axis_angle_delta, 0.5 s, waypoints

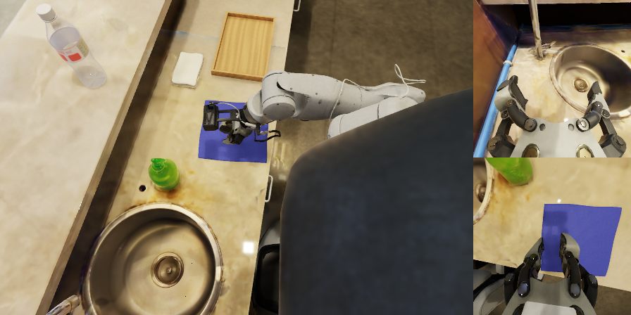R 289 -372 100, 53 9 -84, 13 -99 -3, 31. L 347 231 131, 94 -17 -28, -17 -98 4, 121. Camera 213 -2 844, 4 -38 -92, -99 -12 0

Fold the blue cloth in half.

right position: -3.1 3.5 -6.5; rotation: -0.19 0.91 -0.36 13.6; gripper: 3.0
